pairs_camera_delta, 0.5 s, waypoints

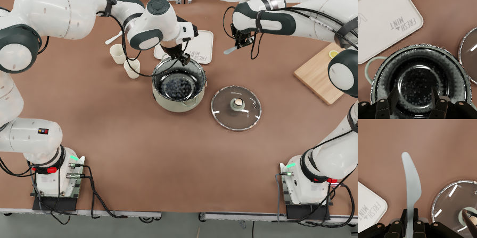R 265 -329 1212, 0 42 91, 53 77 -35, 13. L 0 -251 1169, 19 27 94, 77 55 -32, 56. Camera 1180, 2 -41 -91

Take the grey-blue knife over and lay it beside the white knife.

R: position x=-11 y=+12 z=-13 rotation rx=+0.1 ry=-0.4 rz=+0.2 grip=-13 | L: position x=+80 y=-14 z=-22 rotation rx=+10.8 ry=+9.7 rz=+6.6 grip=-1
